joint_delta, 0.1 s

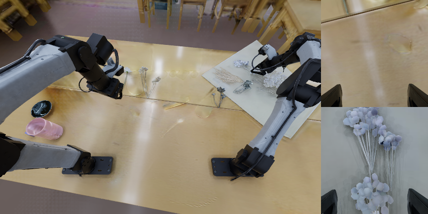R joints -32 149 138 -61 -27 -67, 519 -544 56, 46 25 -85, 60 -79 9, 72. L joints -21 85 73 -70 0 -1, 266 209 160, 13 -5 -99, -35 -94 0, 69. Camera -32 2 617, 46 1 -89, 1 -100 -1

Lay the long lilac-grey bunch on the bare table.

R506547525492506506501 L476449480478498506501
